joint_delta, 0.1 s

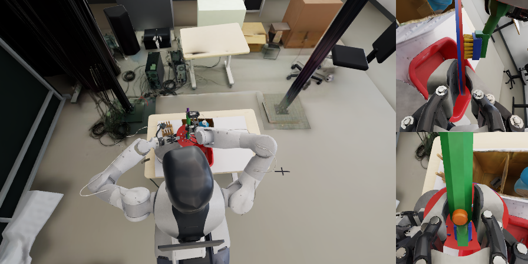R joints 41 -61 -38 -115 75 33 -9, 496 -8 287, 71 42 -57, 25 -90 -35, 28. L joints 49 -33 -34 -107 -27 -10 -30, 437 63 229, 31 -91 -25, -49 -39 78, 7. Camera -118 -34 1294, 48 -3 -87, -7 -100 0

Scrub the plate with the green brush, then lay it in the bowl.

R501502489519482489523472 L501500500498499496501493
